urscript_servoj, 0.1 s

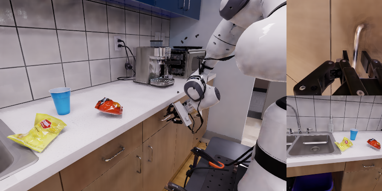R joints -73 56 24 -106 108 155 -76, 485 -434 66, 79 -3 -62, 62 -3 79, 28. Camera 87 394 508, 55 -78 -31, -82 -58 0
servoj([-1.2723, 0.9825, 0.4210, -1.8460, 1.8843, 2.6994, -1.3286])
rq_move(172)

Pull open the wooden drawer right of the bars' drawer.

servoj([-1.2743, 0.9757, 0.4227, -1.8542, 1.8827, 2.6973, -1.3281])
